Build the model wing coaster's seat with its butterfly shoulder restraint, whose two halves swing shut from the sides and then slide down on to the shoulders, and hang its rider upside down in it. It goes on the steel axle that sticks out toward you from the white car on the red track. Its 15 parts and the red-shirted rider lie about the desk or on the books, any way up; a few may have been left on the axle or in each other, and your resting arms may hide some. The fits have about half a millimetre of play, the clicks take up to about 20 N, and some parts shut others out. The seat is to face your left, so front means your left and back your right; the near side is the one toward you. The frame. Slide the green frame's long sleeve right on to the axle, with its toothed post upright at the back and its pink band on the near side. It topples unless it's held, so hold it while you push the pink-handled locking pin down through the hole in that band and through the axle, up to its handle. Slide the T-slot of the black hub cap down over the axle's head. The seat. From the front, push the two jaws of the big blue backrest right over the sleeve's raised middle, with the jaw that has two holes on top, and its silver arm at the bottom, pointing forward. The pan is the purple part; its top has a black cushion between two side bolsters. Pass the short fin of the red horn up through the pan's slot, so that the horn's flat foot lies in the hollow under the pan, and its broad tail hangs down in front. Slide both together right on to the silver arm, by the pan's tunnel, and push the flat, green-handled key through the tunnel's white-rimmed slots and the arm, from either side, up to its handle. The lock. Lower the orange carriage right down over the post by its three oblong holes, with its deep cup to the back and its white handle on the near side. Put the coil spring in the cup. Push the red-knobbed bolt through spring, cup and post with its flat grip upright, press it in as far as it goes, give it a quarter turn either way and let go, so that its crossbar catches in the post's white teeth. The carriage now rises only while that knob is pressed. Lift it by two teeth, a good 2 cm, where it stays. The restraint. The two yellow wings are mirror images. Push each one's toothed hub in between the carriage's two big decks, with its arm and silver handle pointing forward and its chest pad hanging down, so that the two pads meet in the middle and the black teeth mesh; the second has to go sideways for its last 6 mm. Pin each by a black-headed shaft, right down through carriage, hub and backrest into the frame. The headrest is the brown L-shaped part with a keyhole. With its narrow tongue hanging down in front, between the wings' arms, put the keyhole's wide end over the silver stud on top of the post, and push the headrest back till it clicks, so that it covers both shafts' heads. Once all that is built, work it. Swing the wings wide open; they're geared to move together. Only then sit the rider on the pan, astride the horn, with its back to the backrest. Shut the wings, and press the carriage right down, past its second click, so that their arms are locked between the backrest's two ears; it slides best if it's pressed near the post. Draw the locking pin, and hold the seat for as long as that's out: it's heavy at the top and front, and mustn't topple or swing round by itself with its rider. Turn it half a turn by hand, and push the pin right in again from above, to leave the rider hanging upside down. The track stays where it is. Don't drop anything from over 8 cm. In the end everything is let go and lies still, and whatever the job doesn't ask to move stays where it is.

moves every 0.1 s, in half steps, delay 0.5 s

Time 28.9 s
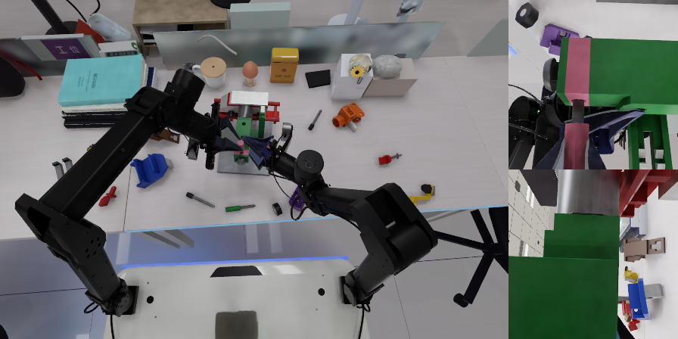C567 R495659331415500553501600501043 L497649321572570497504500600015

L500508502
L502508502
L502506502
L502506502
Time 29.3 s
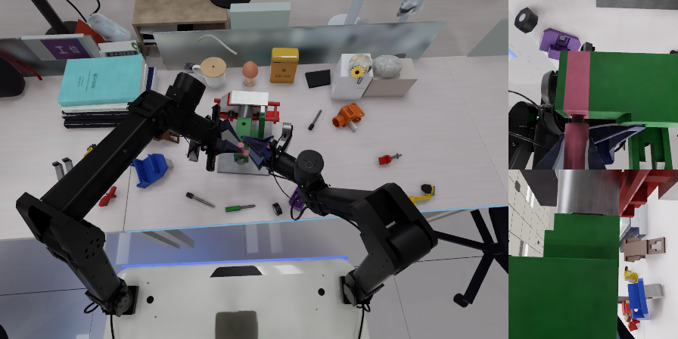C567 R495659331415500553501600501043 L497652321572570497504500600015

L502506502
L502506502
L502506502
L502506502
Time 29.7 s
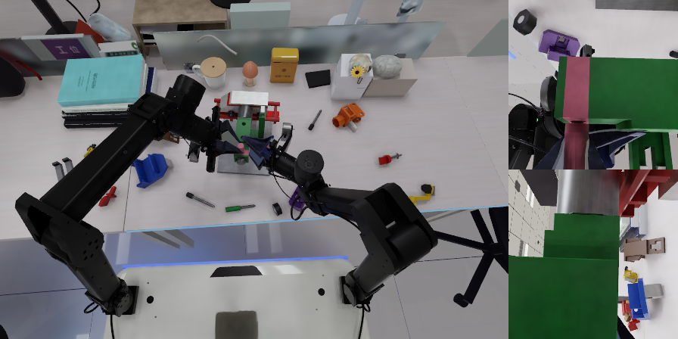C567 R495659331415500553501600501043 L497652321572569498504499600015

L500506502
L498512502498500504490
L496518500496500506490
L492528500493498510490
L488536497493496512490
L488534497493496512490
L490532497493498512490
L492522500495498510490
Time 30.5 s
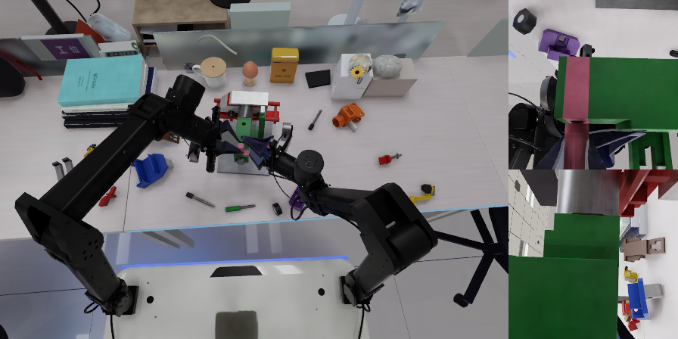C567 R495659331415500553501600501043 L497652321572569497504499600015

L496512500498500506490
L498504500500500504490
R500500504 L500496502502500502490
R500500504
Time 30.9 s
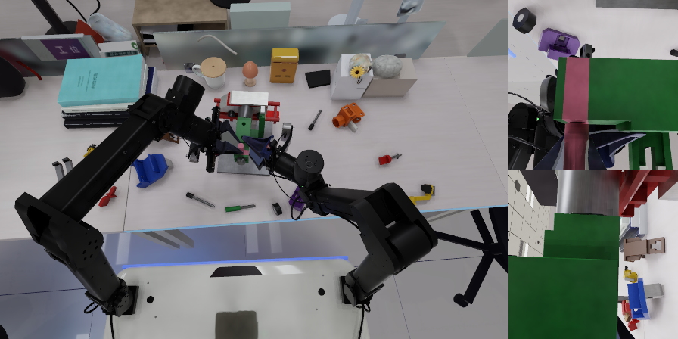C567 R495659331415500553501600501043 L497653321573568497504499600015

R502500504
R502500504
R502500504
R502500504
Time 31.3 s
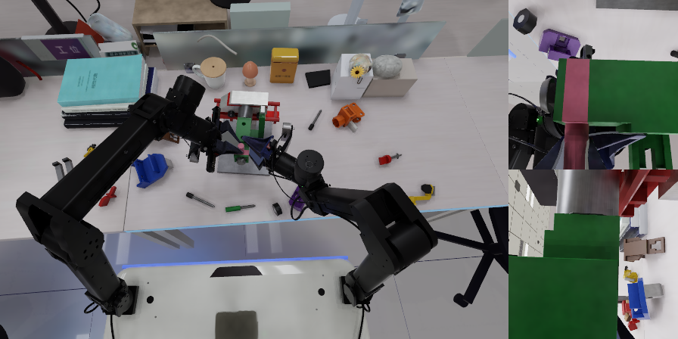C567 R495659331415500553501600501043 L497653321572569497504499600015

R502500504
R502500504
R502500504
R502500504500502500514 L500500500500500500514
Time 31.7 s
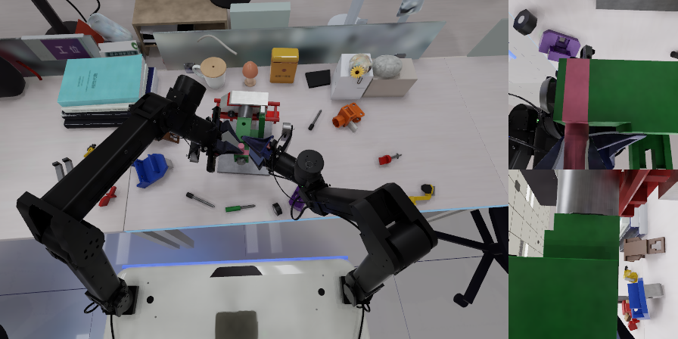C567 R495659331415500553501600501043 L497653321572569497504500600015

R502500504500502500512 L500500500500500500512
R500500504500502500509 L500500500500500500509
R502508498
R502508498
R502508498
R500506498
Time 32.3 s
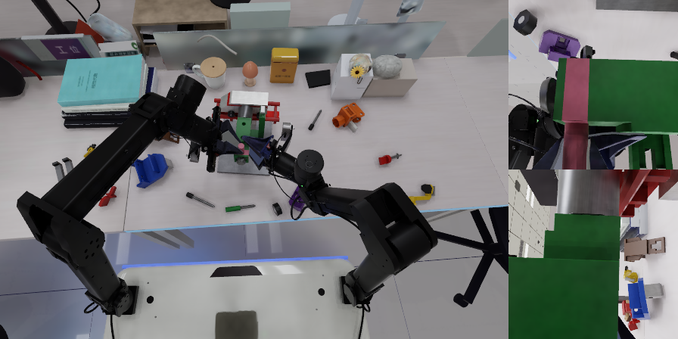C567 R495658332415499553500600502053 L498652321572569497504499600025

R500506498
R500506498
R498506498
R498504498
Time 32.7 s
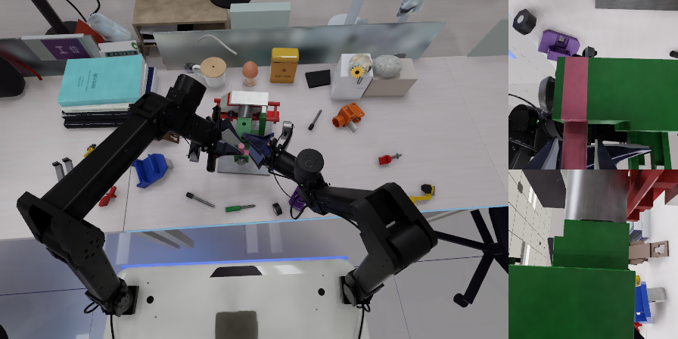C567 R495658332416499554500600502053 L498652321572569497504499600025

R500504498
R500504498
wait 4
R523500485 L480480501
R546500470 L460460502
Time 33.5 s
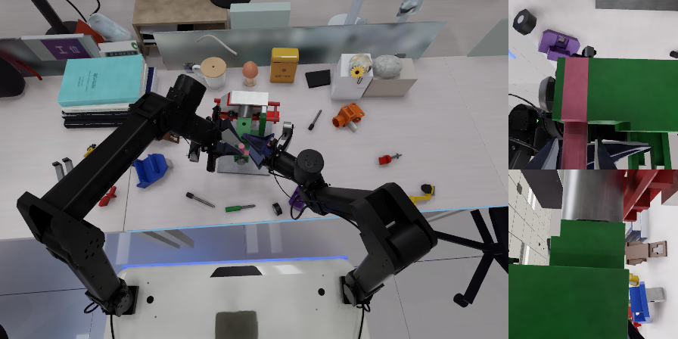C567 R495659332416499554500600502053 L498652321572569497504499600025

R560484465508500496500 L452452498508506498500
R562472465518502493500 L452454492516512499500
R539478476516500493500 L473466489514512499500
R525478481519502487500 L489478485520516497527
R527470485527504481500 L495488482528522497527
R531462482533504478500 L495490484536526498514
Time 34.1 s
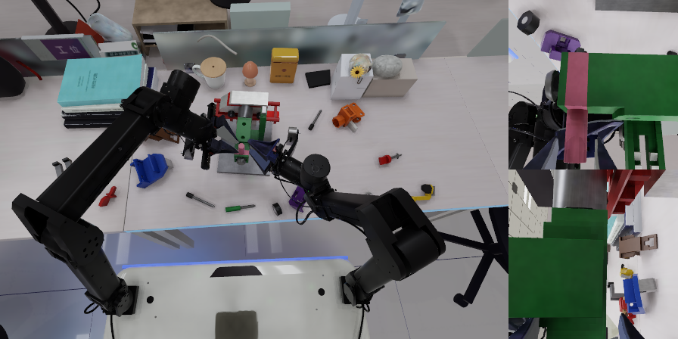C567 R502659327416501554502600501053 L492648322571570498505498600025

R533466482533504476500 L495490486538526498500
R531472478533504476500 L495492488540526498500
R529476477533504476500 L495492488540526500500
R529476475533506474500 L495494488540524500500
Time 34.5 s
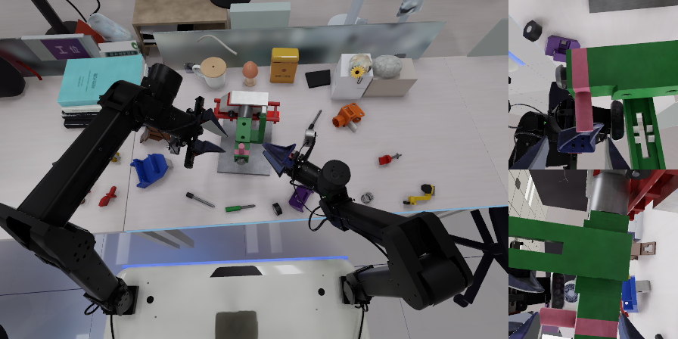C567 R509653323417499555509598515053 L487644320571570500514486598050

R529476473533506474500 L495494486540524502500
R528482471533504474500 L495494488540526502500
R528486471531504474500 L495496488542526502500
R526488471531504474500 L493498488542524502500
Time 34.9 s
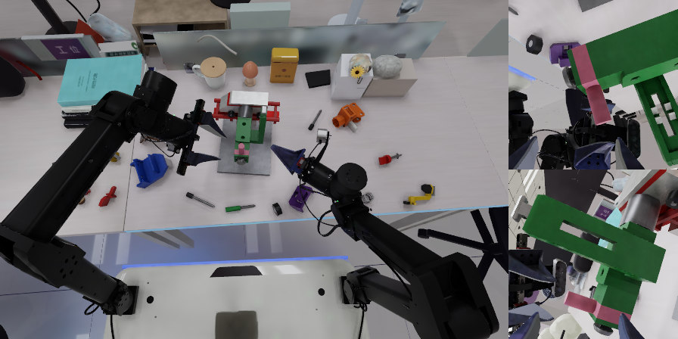C567 R516647319418499557524590536053 L486644316572569504529464589051

R526488469531506474500 L493496488542524502500
R524492467531506474500 L495496490542524502500
R524494467531504474500 L495498490540524504500
R524498469530504471500 L495500490540524504500
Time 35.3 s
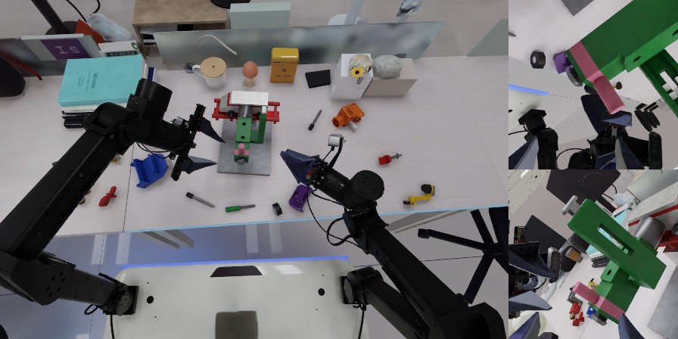C567 R522642313420499560538575553053 L484644313573568509542446573051

R522500469530504471500 L493500488542524504500
R520502467530506471500 L493500488542524504500
R520506467530506471500 L493498488542524506500
R518508469530504471500 L493500490542524506500
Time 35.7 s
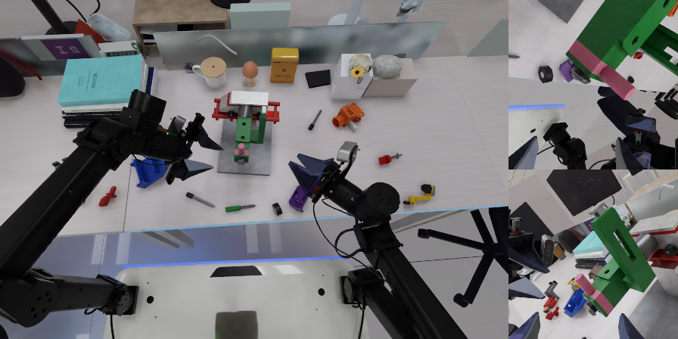C567 R527639307422498562551555566053 L483645310573567514553432552051

R516510469527504473500 L493502490542524506500
R514510471525504475500 L495502490542524506500
R513512475523504475500 L495502490544524506500
R507510486513502485500 L498506492544524508500
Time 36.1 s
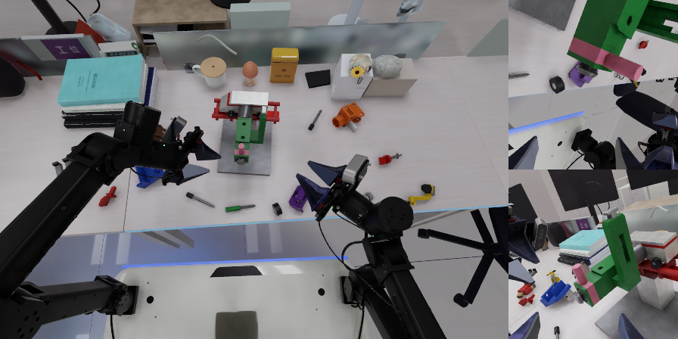C567 R531638301424498565561530573053 L481646306573566518561425526051

R502506496502500494500 L500510496542524508500
L508516500542522508500
L512520503542522508500
L522524507544524508500
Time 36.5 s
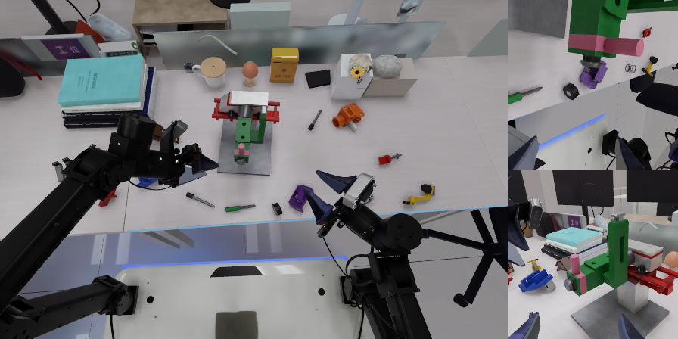C567 R534639295425498566566506575053 L479648303574564522566424499051

L526528509544524510500
L534534510542522510500
L539540512542522510500
L546544510542522508500
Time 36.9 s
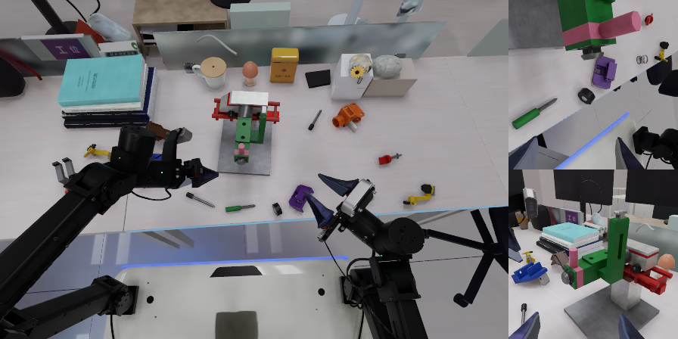C567 R534640294425499566566503575053 L480653301574562526568432472051

L552544509542522508500
L536524508530514504500
L536522506528512503500
L544532500530514504500
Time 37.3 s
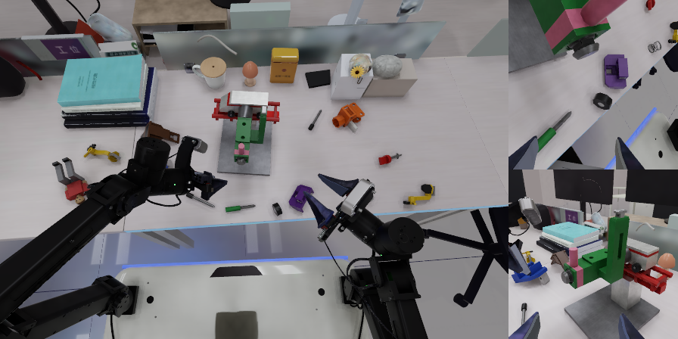C567 R534640294425499566566503575053 L485661301574561529566446448051

L542534496528512503500
L542532492528512501500
L547534490532514502500
L543532488528514501500
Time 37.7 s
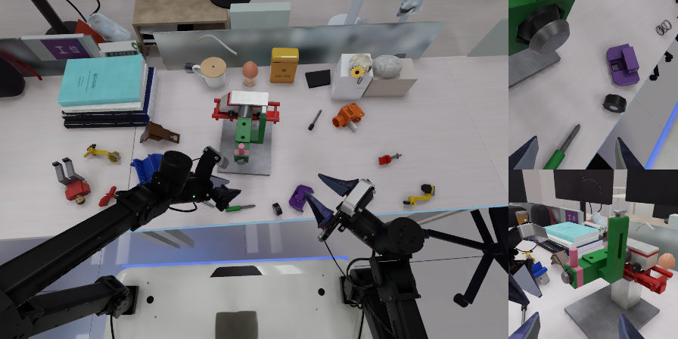C567 R534640294425499566566503575053 L492670301574559531561460432051

L537526486530512502500
L535522482528510499500
L531522482526510499500
L525512489520508499500
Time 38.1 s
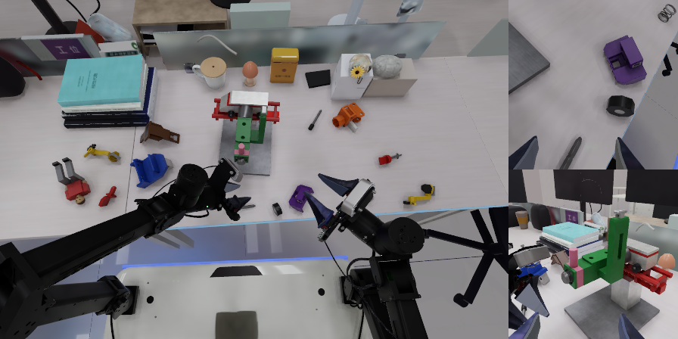C567 R534640294425499566566503575053 L501681297575558532554475420051

L518506491518506497500
L516504491516504497500
L512504491514504499500
L512500495512504499500
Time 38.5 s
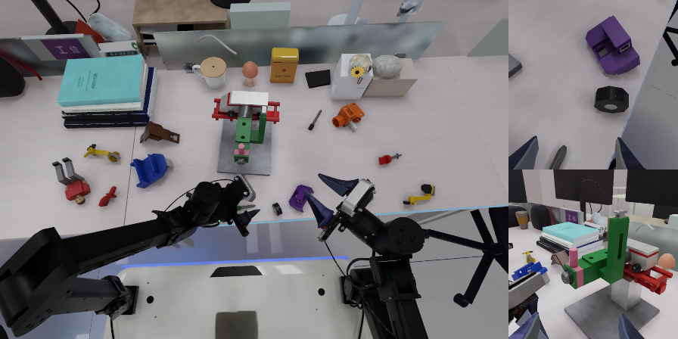C567 R534640294425499566566503575053 L506687293576555534548486413051

L510502495510504499500
L510502495510502499500
L510502493510502497500
L508500494510502497500
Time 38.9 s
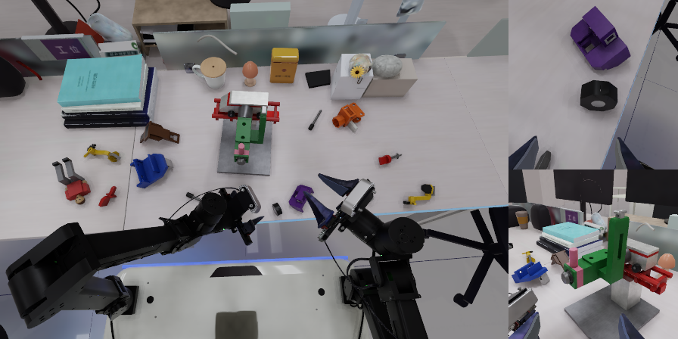C567 R534640294425499566566503575053 L509690290578553535544494411051

L506496498508502498500
L506492504
L504494504
L504494504
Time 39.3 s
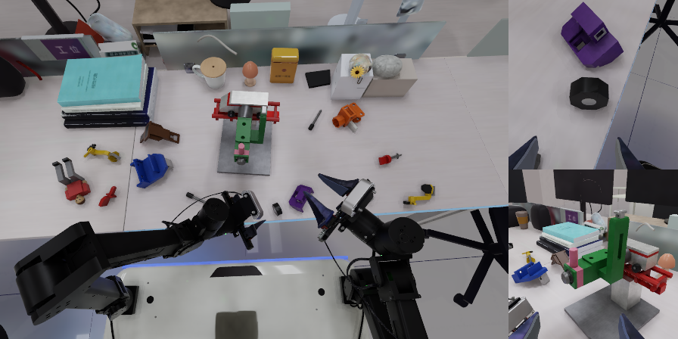C567 R534640294425499566566503575053 L510692288578551535542498409051

L504492504
L504492504
L504494504
L504494502
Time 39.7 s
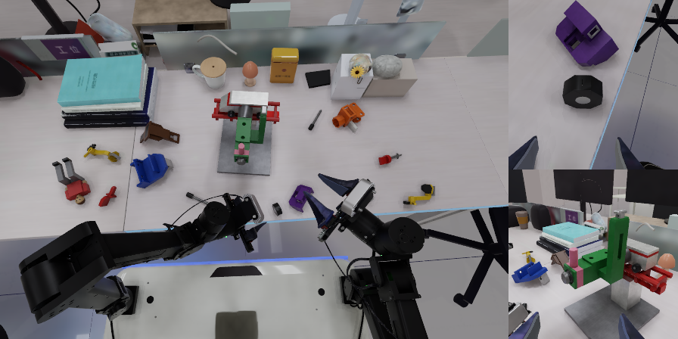C567 R534640294425499566566503575053 L510692288578551535541500409051

hold
hold
hold
L522510507
L537520514
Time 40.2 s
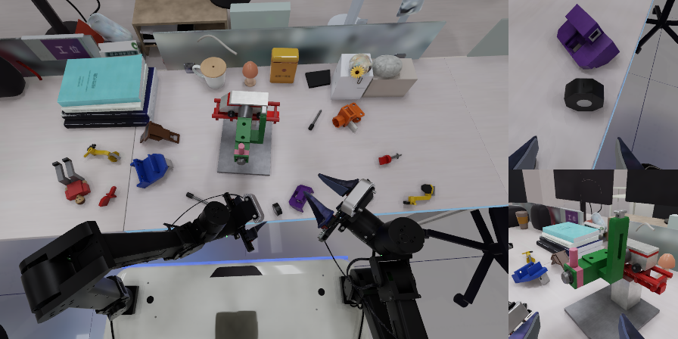C567 R534640294425499566566503575053 L511691288579550536541501409051

L530518510
L524514509498498498500
L523512511
L521512511
L518510509
L512506505
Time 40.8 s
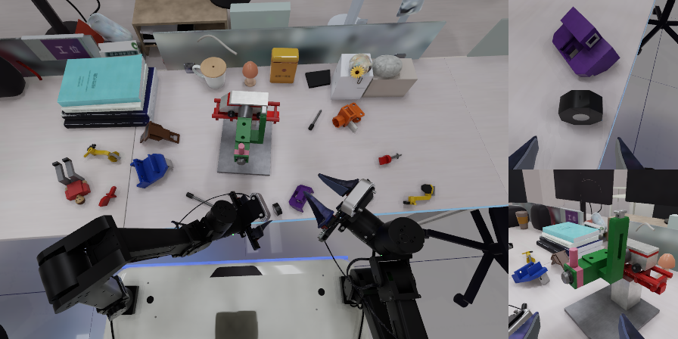C567 R534640294425499566566503575053 L516694290579550536541501409051

L510506503
L512508505
L512508505
L512508505
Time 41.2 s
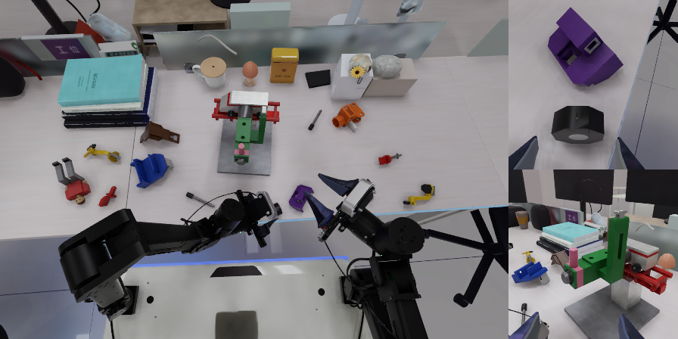C567 R534640294425499566566503575053 L520697292579549536541501409051

L510506505
L504504502500498498460
L502502500500498498460
L500502500498500500464
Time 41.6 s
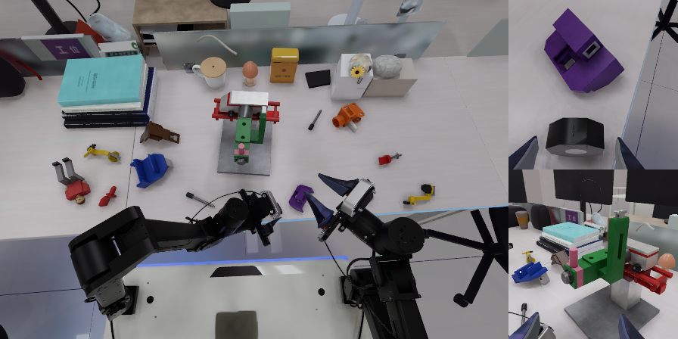C567 R534640294425499566566503575053 L522698293579550536541501409051

L498504500498500500466
L498504498498500500466
L498502498498500500466
hold
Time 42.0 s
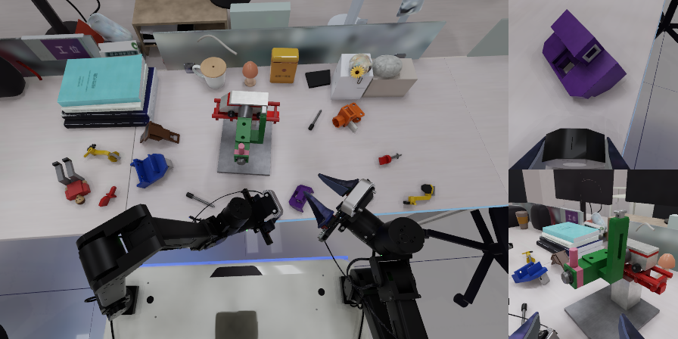C567 R534640294425499566566503575053 L524698294579549537542502409036

hold
hold
hold
L500472498
L500444500
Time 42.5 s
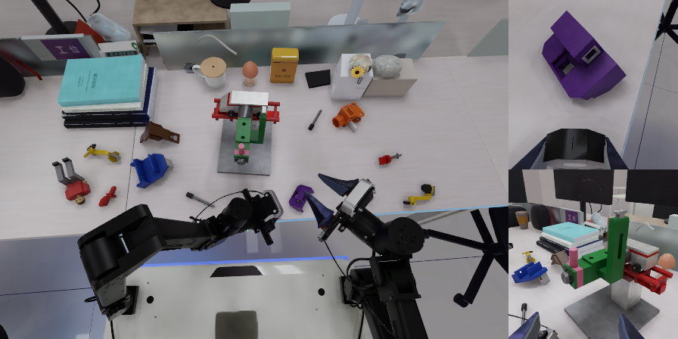C567 R534640294425499566566503575053 L524698294579549537542501409036

L490436507500496508490
L479446513499494518490
L457486516496492532490
L443512515496492540490
L431524512496492546490
L431518510496494546490
